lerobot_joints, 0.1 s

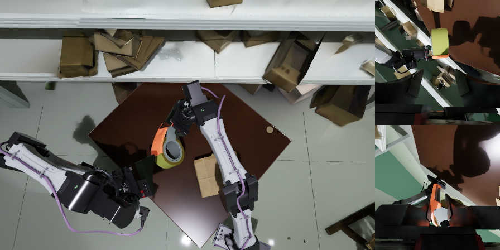R joints 44 129 126 -66 -33 55, 271 114 178, -16 60 -78, -13 -80 -59, 33. L joints -95 62 69 -74 -42 54, 119 115 274, 64 -36 -68, -39 61 -69, 87. Camera 73 -57 1039, 27 12 -96, 39 -92 0
{"right_j1.pos": 44.2, "right_j2.pos": 129.5, "right_j3.pos": 126.3, "right_j4.pos": -65.5, "right_j5.pos": -32.9, "right_j6.pos": 54.8, "right_grip.pos": 38, "left_j1.pos": -94.7, "left_j2.pos": 61.7, "left_j3.pos": 69.4, "left_j4.pos": -73.5, "left_j5.pos": -42.1, "left_j6.pos": 54.0, "left_grip.pos": 100}

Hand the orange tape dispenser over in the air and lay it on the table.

{"right_j1.pos": 44.2, "right_j2.pos": 127.7, "right_j3.pos": 126.8, "right_j4.pos": -66.0, "right_j5.pos": -34.0, "right_j6.pos": 55.3, "right_grip.pos": 0, "left_j1.pos": -94.7, "left_j2.pos": 61.7, "left_j3.pos": 69.4, "left_j4.pos": -73.5, "left_j5.pos": -42.1, "left_j6.pos": 54.0, "left_grip.pos": 100}
